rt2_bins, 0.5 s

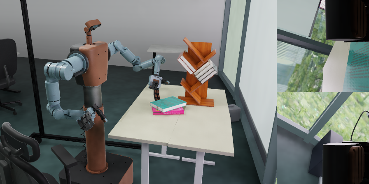R 276 -420 126, 78 1 -62, -1 100 1, 145, tips -79 -43 124, -126 -204 92, -101 -217 86, -14 -82 62, 5 -92 53. L 472 346 136, 73 -64 23, -30 -61 -73, 147, tips -81 47 121, -118 210 87, -93 223 82, -12 83 61, 8 92 53. Camera 980 -1679 856, -32 88 -34, 94 34 0

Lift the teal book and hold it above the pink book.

0 128 128 128 128 128 128 1 128 128 128 128 128 128 128 128 128 128 128 128 128 128 128 139 121 129 175 96 72 1 128 128 128 128 128 128 128 128 128 128 128 128 128 128 128
